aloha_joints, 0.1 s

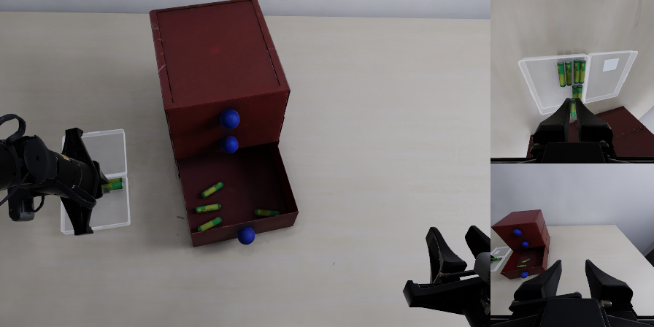R joints 4 14 -19 1 35 1, 175 -286 244, 91 8 -41, 8 -100 -2, 41. L joints -14 101 -41 -24 19 -93, 307 198 43, 29 -19 -94, 95 21 25, 9. Camera 14 -19 722, 46 -3 -89, 3 -100 5
[-0.245, 1.755, -0.717, -0.417, 0.335, -1.623, 0.09, 0.075, 0.237, -0.327, 0.015, 0.615, 0.011, 0.41]

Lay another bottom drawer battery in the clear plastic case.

[-0.251, 1.788, -0.696, -0.375, 0.278, -1.654, 0.00, 0.075, 0.237, -0.327, 0.015, 0.615, 0.011, 0.42]
